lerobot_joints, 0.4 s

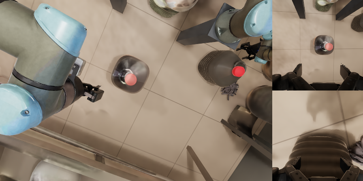R joints 6 9 76 -154 -118 126, 61 -754 157, -50 26 -82, -41 -91 -4, 88. L joints 267 -95 101 -96 -84 -3, -461 170 988, 0 -12 -99, 0 -99 12, 87. Camera -314 85 1531, -18 -14 -97, 43 -90 5
{"right_j1.pos": 6.5, "right_j2.pos": 8.7, "right_j3.pos": 76.5, "right_j4.pos": -154.1, "right_j5.pos": -118.1, "right_j6.pos": 126.5, "right_grip.pos": 100, "left_j1.pos": 266.5, "left_j2.pos": -95.1, "left_j3.pos": 100.5, "left_j4.pos": -95.7, "left_j5.pos": -83.8, "left_j6.pos": -2.7, "left_grip.pos": 99}

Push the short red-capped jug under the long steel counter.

{"right_j1.pos": 6.6, "right_j2.pos": 10.0, "right_j3.pos": 75.2, "right_j4.pos": -154.3, "right_j5.pos": -119.0, "right_j6.pos": 128.8, "right_grip.pos": 100, "left_j1.pos": 266.5, "left_j2.pos": -95.1, "left_j3.pos": 100.5, "left_j4.pos": -95.7, "left_j5.pos": -83.8, "left_j6.pos": -2.7, "left_grip.pos": 99}
